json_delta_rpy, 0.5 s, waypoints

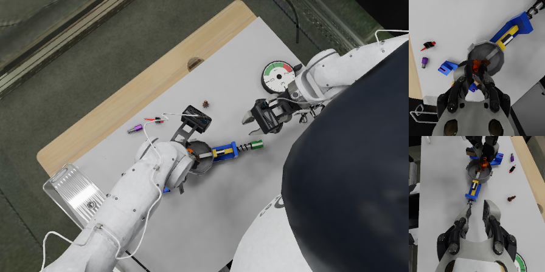R 271 -133 118, 14 81 -57, 98 -17 0, 27. L 324 32 83, 6 -26 -96, -95 -31 2, 11. Camera 189 84 1082, 14 -12 -98, -63 -78 0

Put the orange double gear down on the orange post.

{"left": {"position": {"x": 0.2, "y": -0.3, "z": -8.7}, "rotation": {"roll": 0.1, "pitch": 0.0, "yaw": 0.0}, "grip": 0.00}}
